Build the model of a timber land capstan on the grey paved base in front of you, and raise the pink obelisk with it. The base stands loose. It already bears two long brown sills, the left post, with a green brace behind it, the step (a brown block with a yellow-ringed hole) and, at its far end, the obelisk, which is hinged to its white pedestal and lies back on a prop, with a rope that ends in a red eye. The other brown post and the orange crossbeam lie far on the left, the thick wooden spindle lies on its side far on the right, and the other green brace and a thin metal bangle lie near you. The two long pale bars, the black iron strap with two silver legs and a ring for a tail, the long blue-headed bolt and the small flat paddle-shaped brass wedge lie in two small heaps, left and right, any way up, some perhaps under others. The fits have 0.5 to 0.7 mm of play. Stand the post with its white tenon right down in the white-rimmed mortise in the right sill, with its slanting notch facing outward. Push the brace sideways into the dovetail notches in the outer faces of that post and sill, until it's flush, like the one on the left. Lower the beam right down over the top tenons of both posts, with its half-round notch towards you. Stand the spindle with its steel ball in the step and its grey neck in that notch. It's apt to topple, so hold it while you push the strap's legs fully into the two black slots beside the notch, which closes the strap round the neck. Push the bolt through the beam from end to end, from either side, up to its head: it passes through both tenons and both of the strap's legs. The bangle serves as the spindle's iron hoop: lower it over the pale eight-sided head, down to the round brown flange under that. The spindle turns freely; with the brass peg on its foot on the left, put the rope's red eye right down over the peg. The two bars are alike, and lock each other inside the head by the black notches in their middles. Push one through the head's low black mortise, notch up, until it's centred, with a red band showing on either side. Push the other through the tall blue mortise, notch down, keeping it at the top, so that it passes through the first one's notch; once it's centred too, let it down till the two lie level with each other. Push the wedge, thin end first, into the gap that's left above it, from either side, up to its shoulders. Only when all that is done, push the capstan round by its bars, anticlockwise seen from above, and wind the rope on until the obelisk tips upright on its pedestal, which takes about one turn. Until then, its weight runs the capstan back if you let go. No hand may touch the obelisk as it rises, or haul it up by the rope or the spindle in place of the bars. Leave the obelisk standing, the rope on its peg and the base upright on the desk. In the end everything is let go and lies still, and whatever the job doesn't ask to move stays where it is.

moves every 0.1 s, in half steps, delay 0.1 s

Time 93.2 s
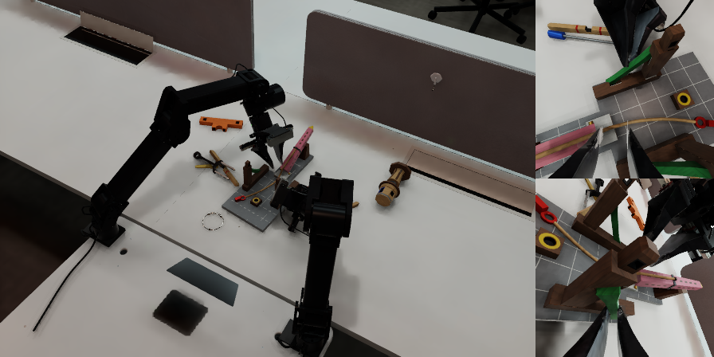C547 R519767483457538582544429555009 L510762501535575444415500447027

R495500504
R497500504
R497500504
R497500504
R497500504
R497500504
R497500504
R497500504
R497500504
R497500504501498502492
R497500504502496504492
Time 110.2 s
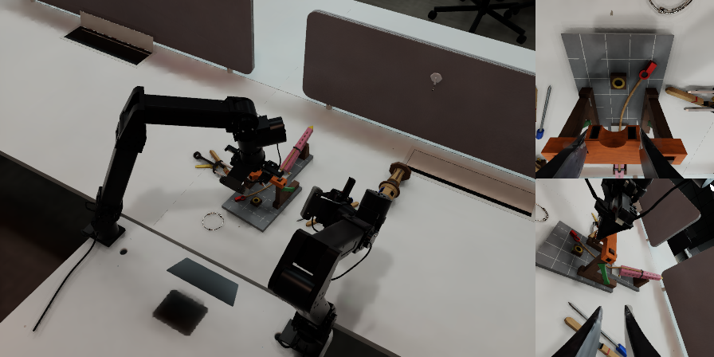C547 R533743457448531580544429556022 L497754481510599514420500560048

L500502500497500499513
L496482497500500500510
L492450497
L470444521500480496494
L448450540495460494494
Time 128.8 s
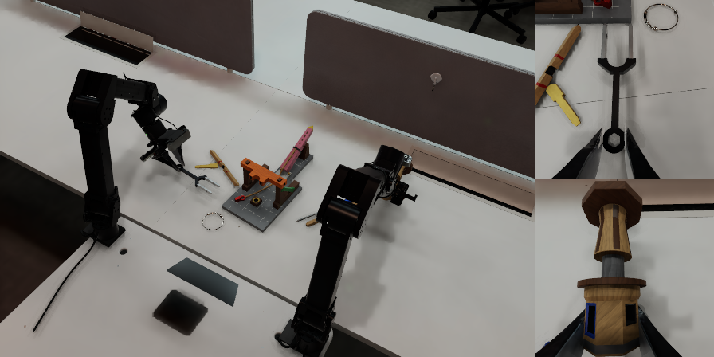C547 R587767481534577554585500447043 L441770507551576461439500421022

hold
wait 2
R488470466498504505490 L507490468500478500490
R478438433497508512490 L515480438498456501490
R472422412496510515490 L524472425496444497490
R469432406493510519490 L528472427497440495490
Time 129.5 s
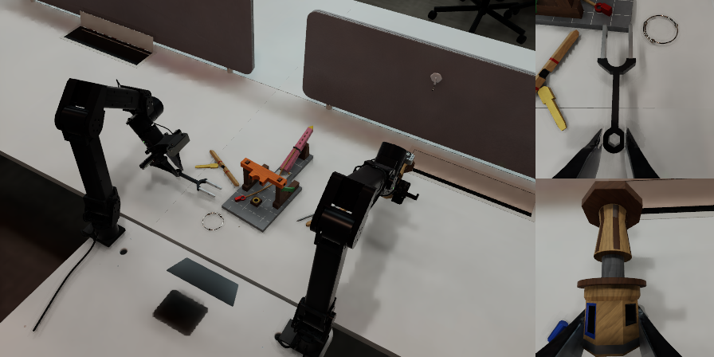C547 R585757474533577554584502445043 L441768499556578470452500412022

R451444408490512527490 L526472428496438495490
R437448412489516534490 L525472431496438495490
R411462433489522543490 L521476433495436498490
R392478449487528552490 L521476435494434501490
R376500465485532558490 L520476438493432499490
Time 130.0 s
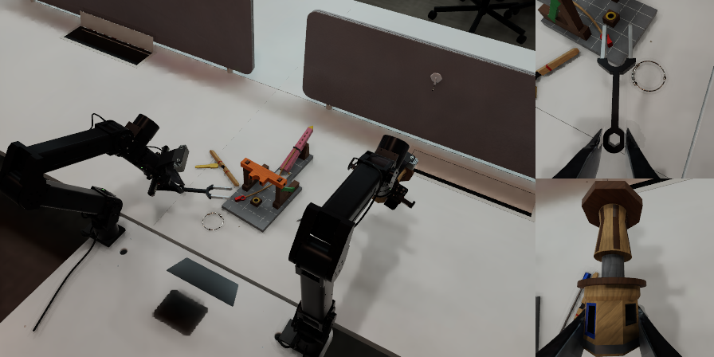C547 R572741457523585547574516435043 L446761478564577497494501400022

R375508474485534558490 L520474438495428498490
R376510481485536558490 L519474441496424497490
R377508482485536558490 L518468445497422495490
R377506482485536558490 L519466456500428491490
R377506482485538558490 L517468461501434488490
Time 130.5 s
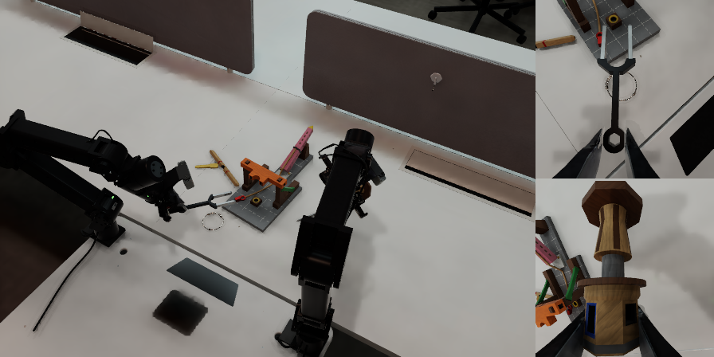C547 R543741453494592538545536418043 L450756459556579523536502407022

R377508482482538557490 L514476474501450488490
R377508482481536558490 L512482483502464490490
R378506484482536557490 L510486498502480490490
R380504488482536557490 L509490505503490492490
R383502504483536559490 L508490507506496493490
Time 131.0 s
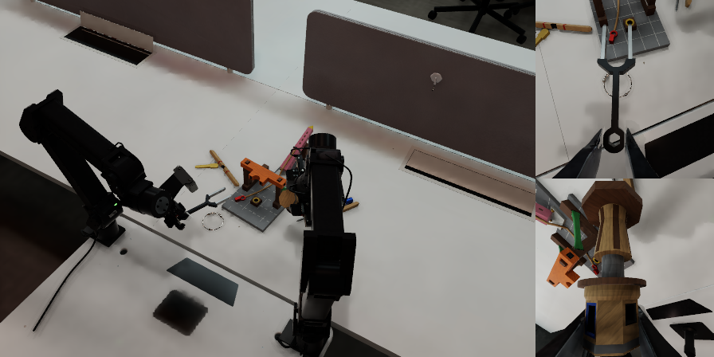C547 R513741450465587535506539408043 L451754452549579537560500420022

R387502518483536559490 L508490507506498493490
R412502557486532551490 L510490507506498493490
R434500590485528544490 L510492507506498493490
R463500601489522534490 L508494503505498496490
R476496591494514525490 L504496500
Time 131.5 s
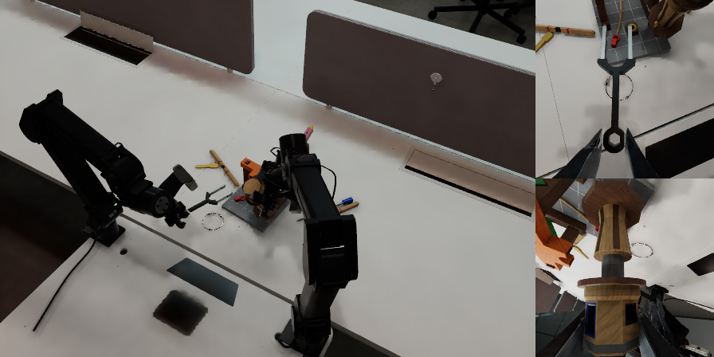C547 R493741462444573539471527408043 L452753453550577539561501421022

R485498562495508518490
R491502542494504511490
R493504519494502507490
R498504505
hold
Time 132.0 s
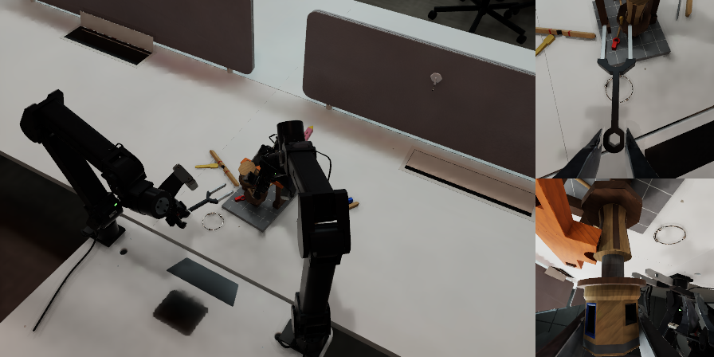C547 R490740474439568541464523410043 L452752453550576540562501421022

R500504500
R500504500
R500504500
R500504500
hold
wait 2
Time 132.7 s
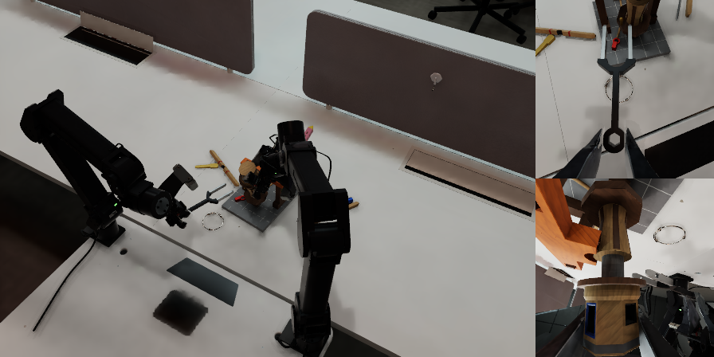C547 R490741474439568541463522410043 L452752453550576540562501421022

hold
R500508500499498503490
R501514502
R501518502
R501518502501498502490
R504512503497498504490
R505508506494498505490
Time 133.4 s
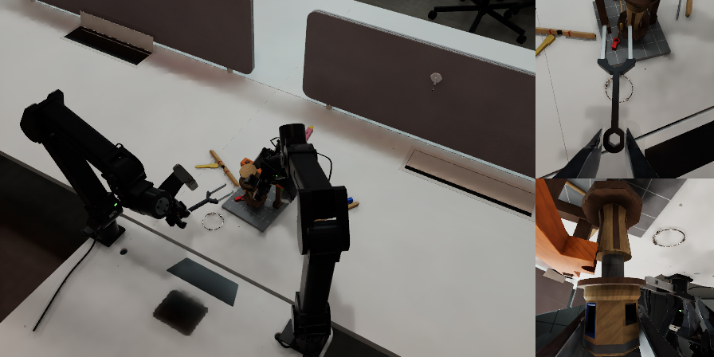C547 R490744475437567540463519409043 L452752453550576540562501421022

R507504510490498507490
R510500511488498508490
R507500506494498505490
R506500504494498505490
R508500507492498506490
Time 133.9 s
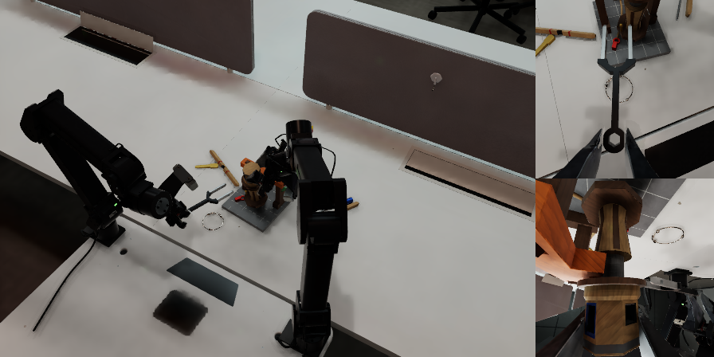C547 R492744477433566534462510408043 L452752453550576540562501421022

R506500508492498506490
R506500508492498506490
R508500507492498506490
R507500506494498505490
hold
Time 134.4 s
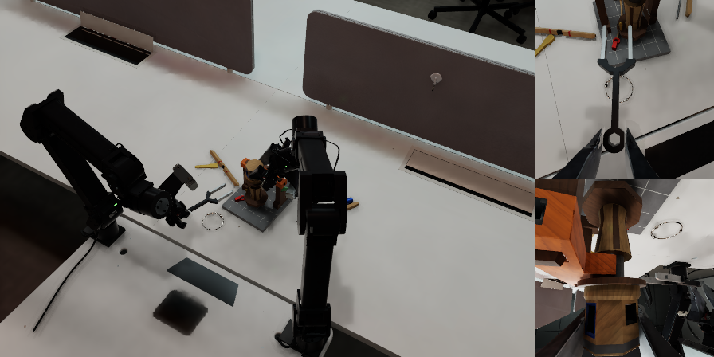C547 R494744479429564529462501408043 L452752453550576540562501421022

hold
hold
hold
L507490486499484498490
L513480472501470497490
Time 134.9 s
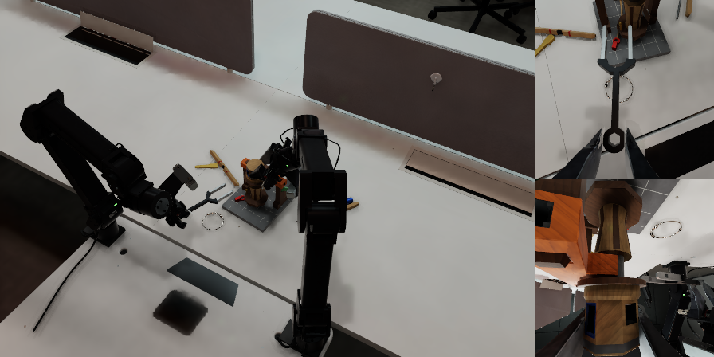C547 R494744480429564529463500407043 L452752453550576541563501422022

L537490470501468497490
L553504475501470497490
L557508476501476497490
L554508488500484496490
L547506502500490496490
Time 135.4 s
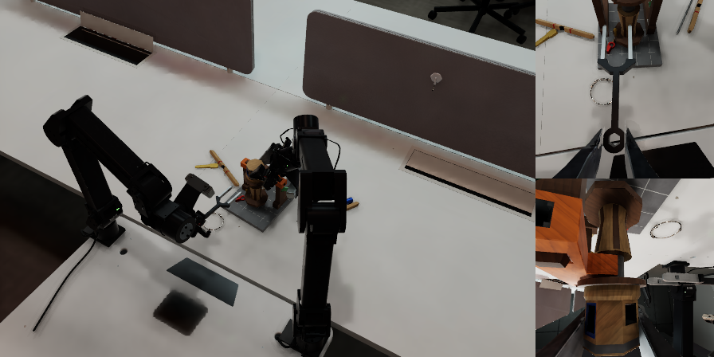C547 R494744479429564529463500407043 L463751445541575552577501436022

L541506507
L533504504
L522502510
L516500515
L512500516
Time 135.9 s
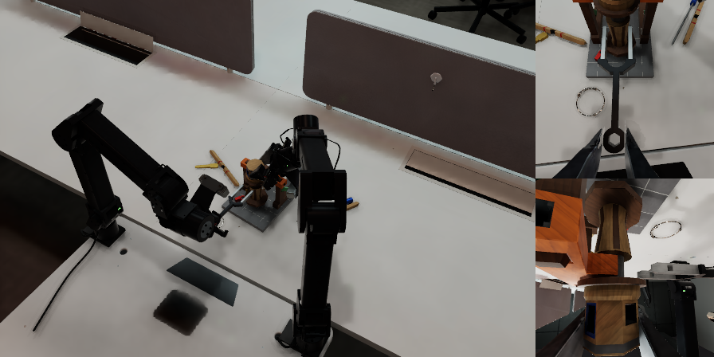C547 R494744479429564528463500407043 L471753447540574553580500439022

L510500513
L509500514
L509500514
L508500512
L503502505
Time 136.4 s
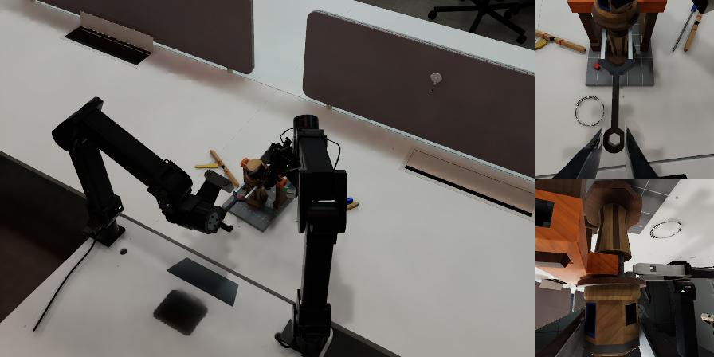C547 R494744479429564528463500407043 L473752450541574554580500439022

hold
hold
hold
L501502502
L503502507
L504502509
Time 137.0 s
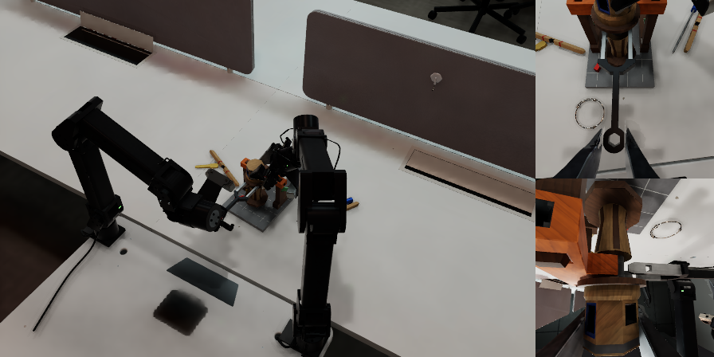C547 R494744479429564528463500407043 L474752451541574553579500439022

L503502507
L504502505
L504502505
L505502506
L505500506
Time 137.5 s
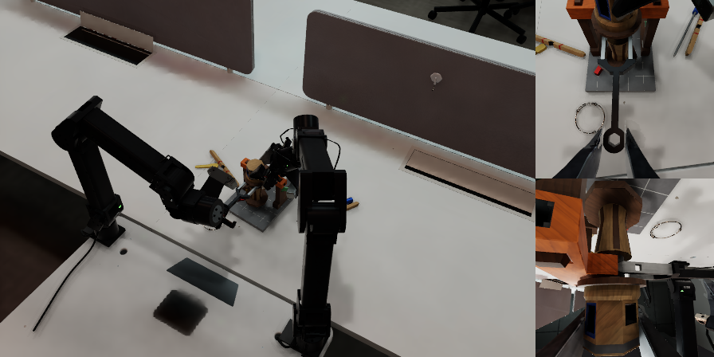C547 R494744479429564528463500407043 L475753453541574553579500439022

L506500508
L508500507
L506500504
hold
hold
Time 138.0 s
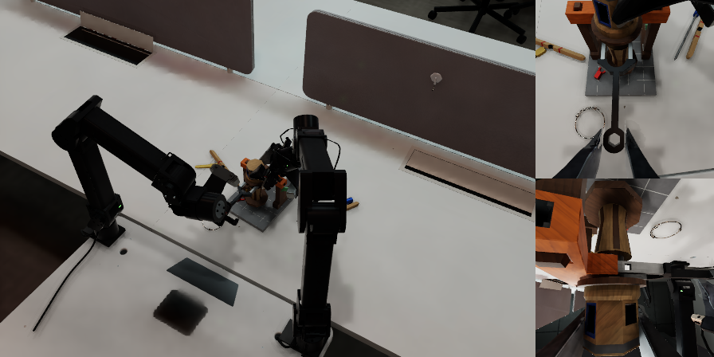C547 R494744479429564528463500407043 L476753455540574553579501439022

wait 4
L506502508
L513502518
L517502523
L517502523502500499490
L516502521
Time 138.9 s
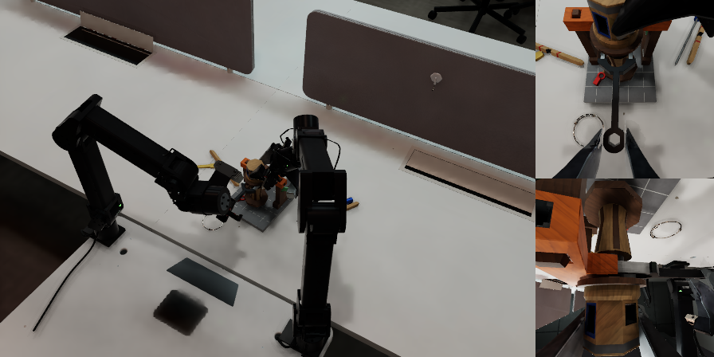C547 R494744479429564528463500407043 L479753458541575553579500439022

L516502519
L511502515
L510502513
L510500513
L510500511
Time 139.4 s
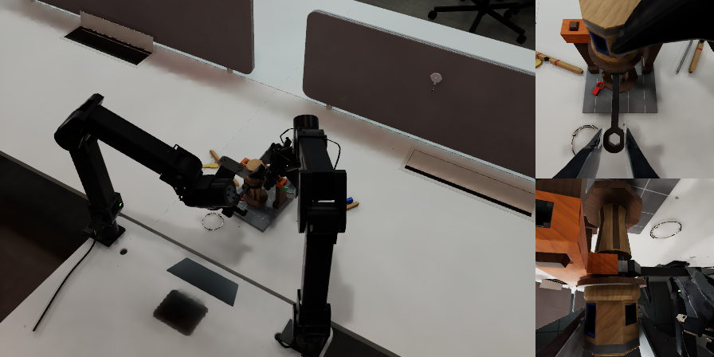C547 R494744479429564528463500407043 L482753462541574553580500439022

L509500509
L509500509
L505500506
L504500505
L504502505
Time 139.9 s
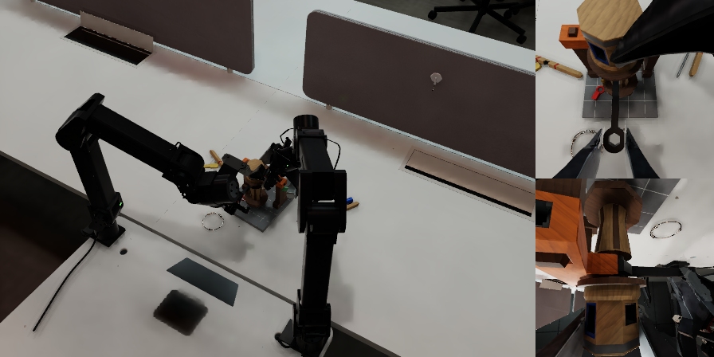C547 R494744479429564528463500407043 L483753463541574553579500439022

L504500505
L504500505
L504500505
L504500505
L504500505
L504498505
L504498505
L504498505
L504498505
L504498505
L504498503503498496514
L502498504503498496514
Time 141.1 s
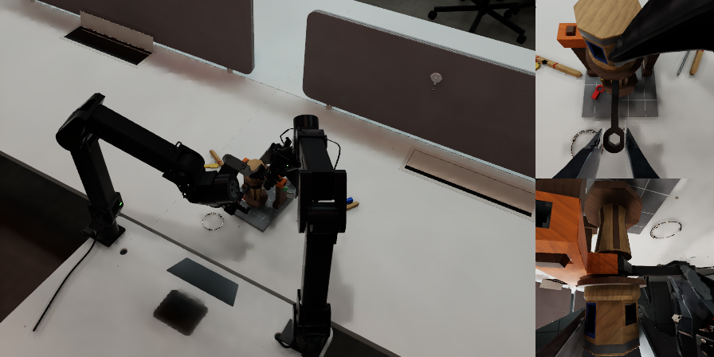C547 R494744480429564528463500407043 L483753463540575552579500439023

L496486495503498496511
L481480482
R500500500500500500516 L476472476
R498500501500500500516 L474470477
R514486493498500501512 L480484485
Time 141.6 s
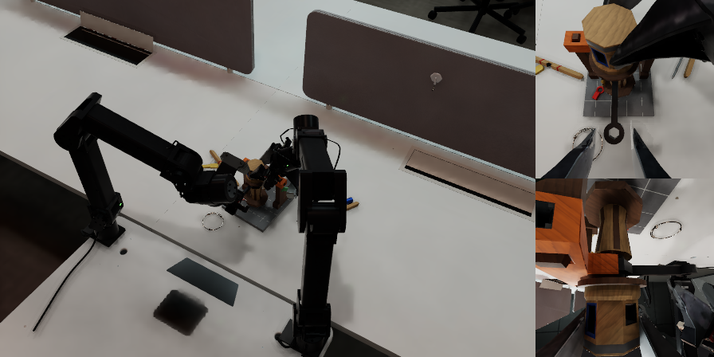C547 R494744480430565529462500407050 L482749461542573554579499439034

R525468484 L486494493
R544472477498490496500 L490498498
R554482473499482489500 L493498499
R571520473498466472487 L494498496
R586554475496452458487 L494498496
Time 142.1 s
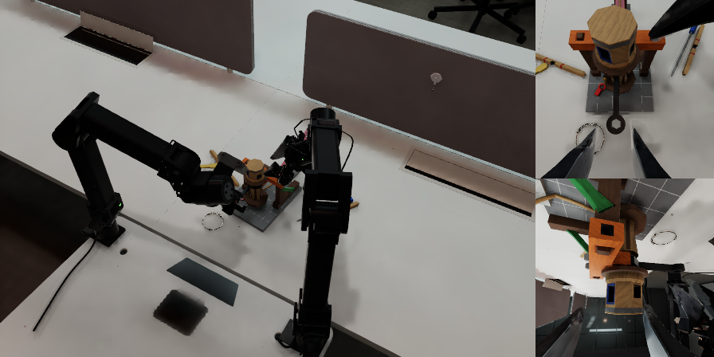C547 R505740478433570526468505406054 L481748460541573554579500439034

R593570477494444450482 L495498498
R595568476496442449488
R595564478496442449484
R598564478498442448489
R588556481497448455484
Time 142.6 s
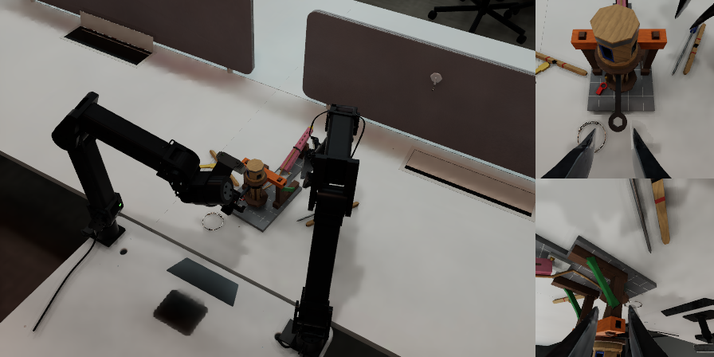C547 R529755476461592503511507401027 L480747460541574554580500439034

R577550486497454460489
R553534491498466472494
R536524492498476481500
R514514493498488492500
R504508494
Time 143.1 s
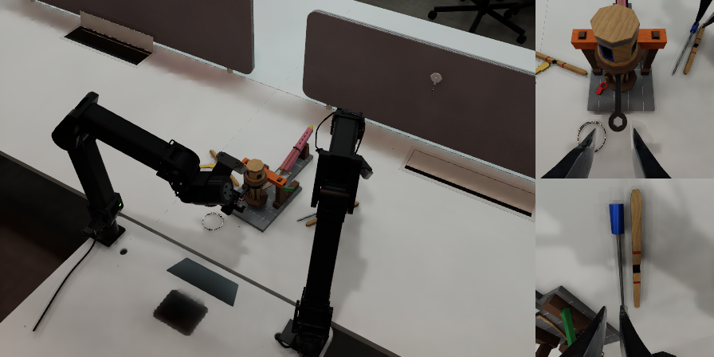C547 R544764474487599495539501408013 L480747460541574554580500439034

R497504495
R495502494
R495502494
R497502493
R496502495
R496502495
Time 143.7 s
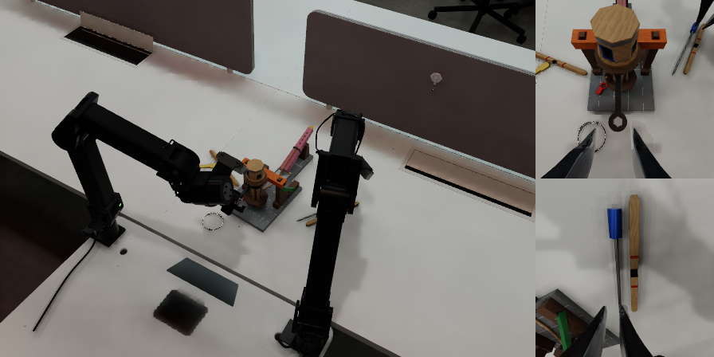C547 R545764474488599495540500409013 L480747460541574554580500439034

R496500497
hold
hold
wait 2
R498524501
R496548500
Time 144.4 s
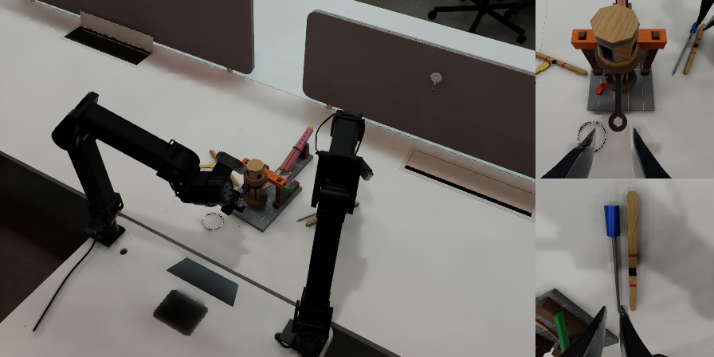C547 R544765473487599494540499409013 L480747460541574554580500439034

R494556501
R495554504
R497540504
R497528504
R497520504
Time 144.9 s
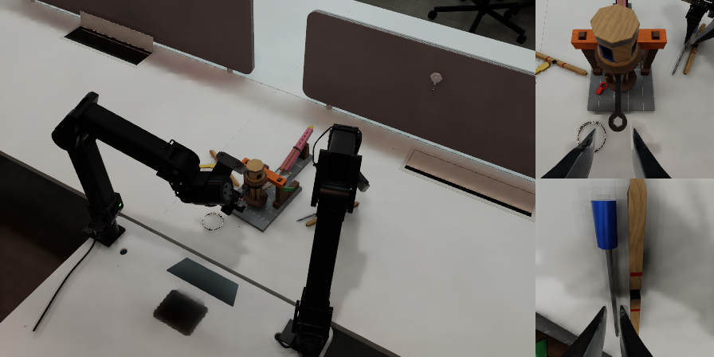C547 R544776473487599494541500409013 L480747460541574554580500439034

R496522502
R498516501
R498508501
R500504500500500500487
R500504500500500500487
